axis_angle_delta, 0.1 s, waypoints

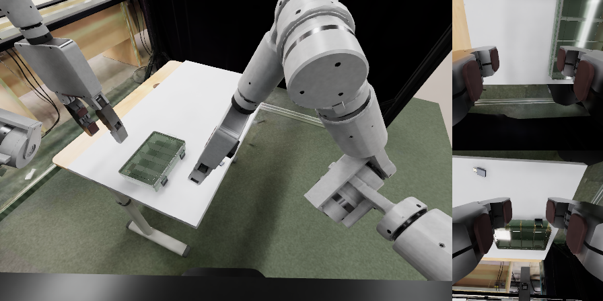R 406 70 107, 14 36 -92, -93 37 0, 66. L 526 375 113, -4 -10 -99, -36 -93 11, 102. Base. Head 0 50. Camera 60 -1 607, 64 0 -77, 2 -100 1

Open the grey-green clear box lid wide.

right gripper: 6.6
left position: -0.1 -0.1 0.0; rotation: 0.14 0.19 -0.97 0.5
base: 1.5 1.0 0.0
head: 0.0 -0.3
